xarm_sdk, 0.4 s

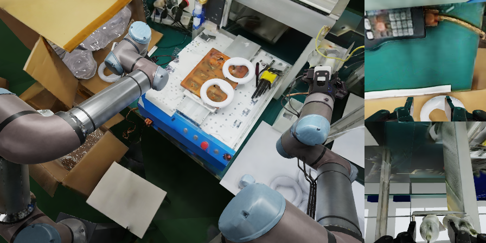R 777 -448 359, 94 -25 -24, 26 97 0, 49. L 760 306 135, 16 34 -93, -90 43 1, 49. Camera 186 -100 994, 39 11 -91, 28 -96 0
right.set_servo_cartesian([777.5, -447.9, 358.6, 179.2, 76.0, 164.4])
right.set_gripper_position(480)
left.set_servo_cartesian([759.9, 305.6, 134.5, 179.7, 22.0, -115.3])
left.set_gripper_position(476)

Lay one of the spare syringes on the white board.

right.set_servo_cartesian([777.6, -447.4, 358.5, 179.2, 76.0, 164.3])
right.set_gripper_position(4)
left.set_servo_cartesian([759.9, 305.6, 134.4, 179.6, 22.0, -115.3])
left.set_gripper_position(474)
